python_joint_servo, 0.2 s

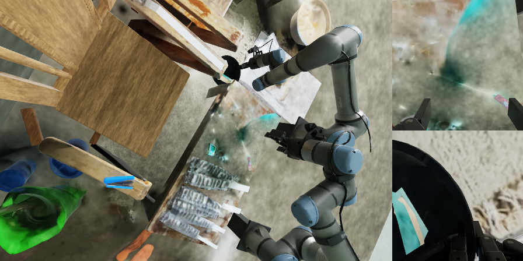R joints -125 -176 -109 17 110 6, 334 -586 55, 22 26 -94, -62 -70 -35, 12. L joints -130 -102 -100 -67 90 63, 335 -150 645, 0 1 -100, -97 24 1, 87. Camera 967 3 1313, -41 -6 -91, -80 -45 39
right.servo_j([-2.178, -3.066, -1.894, 0.291, 1.923, 0.110])
right.gripper.move(0.012)
left.servo_j([-2.272, -1.783, -1.754, -1.175, 1.572, 1.099])
left.gripper.move(0.087)

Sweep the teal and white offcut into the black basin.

right.servo_j([-2.177, -3.067, -1.895, 0.292, 1.924, 0.110])
right.gripper.move(0.044)
